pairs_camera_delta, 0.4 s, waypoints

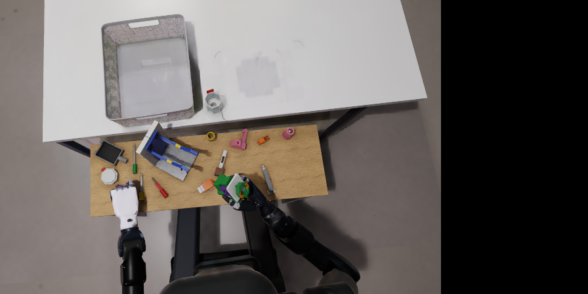R 10 127 889, -74 1 -67, -1 -100 -1, 17, tips -54 92 159, -59 132 171, -48 91 112, -66 101 104, -85 106 97. L -324 144 1115, -37 -30 88, 10 -96 -28, 25, tips -5 95 162, -6 147 169, 13 109 112, 26 107 111, 47 108 113. Camera 1061, -1 -22 -97

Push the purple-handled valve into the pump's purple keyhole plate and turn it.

R: position x=+0 y=+0 z=+0 grip=-17 thumb thumb_x=+0 thumb_y=+0 thumb_z=+0 index index_x=+0 index_y=-1 index_z=+0 middle middle_x=+0 middle_y=+0 middle_z=+0 | L: position x=+0 y=+0 z=+0 rotation rx=+0.2 ry=+0.2 rz=+0.0 grip=-25 thumb thumb_x=+0 thumb_y=+4 thumb_z=-1 index index_x=+0 index_y=-6 index_z=-1
